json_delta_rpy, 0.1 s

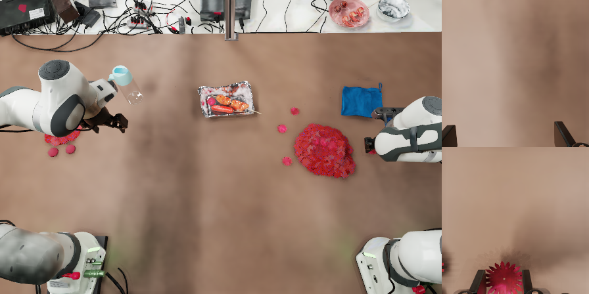R 393 -550 36, 1 0 -100, -2 -100 0, 35. L 400 416 181, 0 0 -100, 1 -100 0, 87. Camera -2 4 1070, 36 3 -93, 2 -100 -2

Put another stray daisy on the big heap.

{"right": {"position": {"x": 0.2, "y": 19.9, "z": 8.2}, "grip": 0.00}, "left": {"grip": 1.00}}
